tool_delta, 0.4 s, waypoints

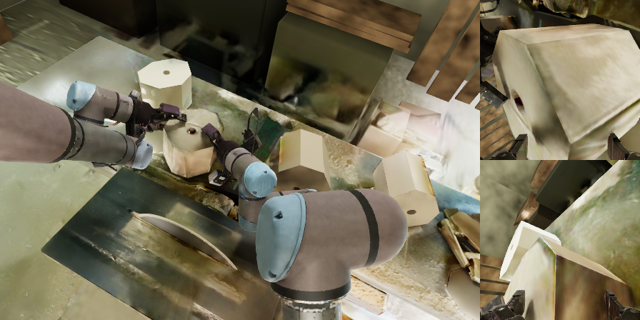R -8 777 685, -43 44 79, 52 84 -18, 88. L -119 768 730, 75 58 32, -65 75 16, 88. Camera 868, 8 78 61, 99 -11 0

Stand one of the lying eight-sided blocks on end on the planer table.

R499500501500500500500 L500502500500500500500
